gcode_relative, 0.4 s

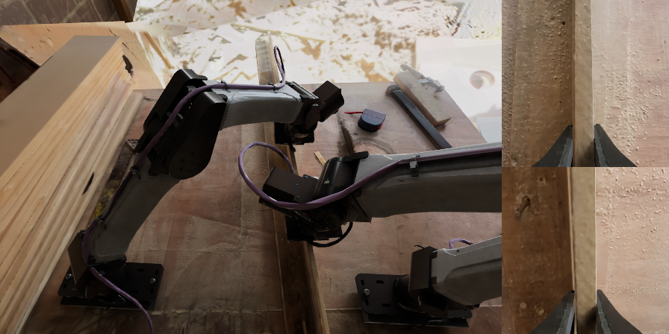R 122 -103 61, 23 -2 -97, 8 -100 4, 12. L 404 -77 59, 55 7 -83, 9 -100 -2, 11. Camera -82 -1 571, 59 4 -81, 5 -100 -2

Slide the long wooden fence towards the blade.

T1 G91 G1 X-1.3 Y-6.0 Z-3.0 A1.0 B0.2 C-1.0 S0.0
T2 G91 G1 X-1.0 Y-10.0 Z-1.8 A0.9 B-0.2 C-0.9 S0.0
